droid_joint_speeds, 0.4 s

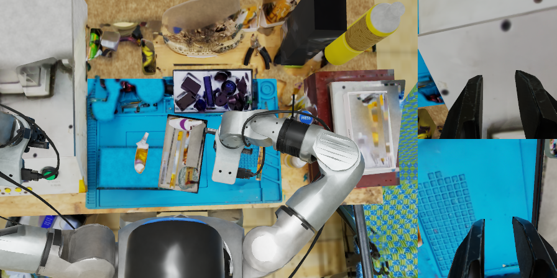R joints -85 -59 96 -19 -2 -16 65, 185 -100 56, -19 3 -98, 18 98 -1, 20. L joints -137 89 -127 7 60 -91 -6, 205 279 153, -1 1 -100, 15 99 0, 22. Camera 146 -1 901, 7 -8 -99, -1 -100 8

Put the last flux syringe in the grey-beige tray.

[0.20, -1.00, 0.15, -0.35, -0.83, -0.37, -0.45, 0.69, 0.00, 0.00, 0.00, 0.00, 0.00, 0.00, 0.00, 0.72]
